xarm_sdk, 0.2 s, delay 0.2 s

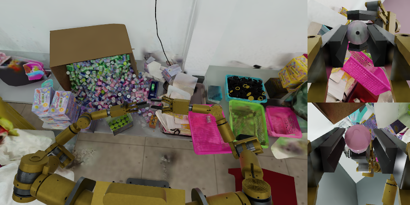R 515 -2 314, 17 96 -24, -62 -9 -78, 35. L 504 37 316, 33 -94 3, -75 -24 62, 23. Camera -6 -38 1243, 49 3 -87, 9 -100 2
right.set_servo_cartesian([514.9, -2.0, 313.7, -106.9, 35.1, -19.9])
right.set_gripper_position(323)
left.set_servo_cartesian([504.2, 37.0, 315.6, 87.2, -51.8, 21.5])
left.set_gripper_position(212)

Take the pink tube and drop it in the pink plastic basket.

right.set_servo_cartesian([516.4, -1.8, 313.7, -106.9, 35.0, -20.1])
right.set_gripper_position(0)
left.set_servo_cartesian([505.0, 37.3, 315.0, 87.3, -52.0, 21.5])
left.set_gripper_position(0)
